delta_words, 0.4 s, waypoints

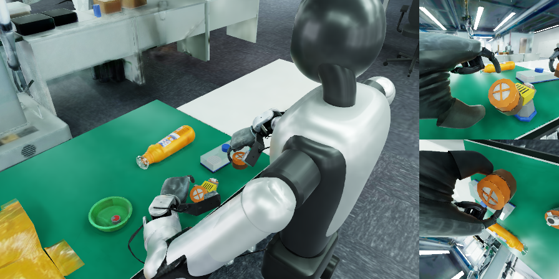R 123 785 961, 1 100 0, -99 1 15, 57, tips 45 110 113, 39 158 138, 23 110 67, 1 114 69, -21 114 67. L -53 784 784, 31 80 51, 21 46 -86, 73, tips 66 -86 135, 75 -152 141, 47 -101 73, 25 -111 71, 5 -114 70. Camera 886, 0 58 81, 100 0 0

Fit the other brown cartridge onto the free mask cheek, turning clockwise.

R left 1 up 13 away 1 tipaway 0 close 5 L tipaway 0 open 4t500500500i500500500
